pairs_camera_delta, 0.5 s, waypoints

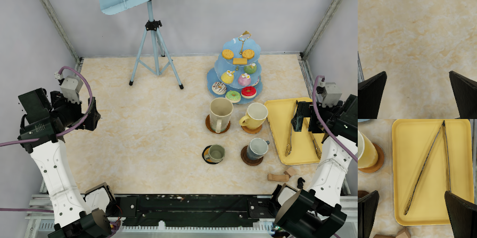R 447 2 855, -1 -35 94, 100 -3 1, 89. L -305 -18 803, 24 -39 89, 96 21 -17, 87. Camera 950, -4 -49 -87

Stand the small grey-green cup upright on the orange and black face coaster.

R: position x=+7 y=-22 z=-28 rotation rx=+4.0 ry=-0.8 rz=-3.5 grip=+1 | L: position x=+0 y=+0 z=+0 grip=+1
